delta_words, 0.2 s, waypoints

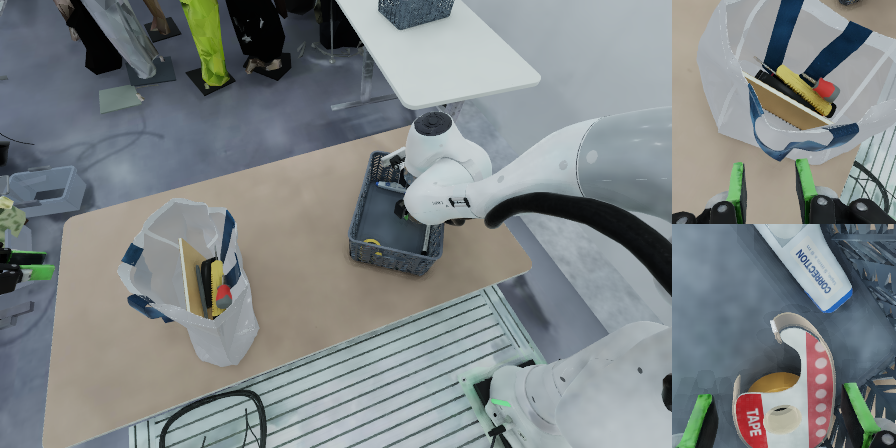R 222 747 496, 11 99 12, 78 -16 60, 75. L -455 435 187, 47 81 36, 77 -17 -62, 33. Camera 774, -1 86 51, 100 1 0

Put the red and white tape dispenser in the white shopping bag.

R right 1 down 5 away 1 tipaway 0 open 1 L right 0 open 1
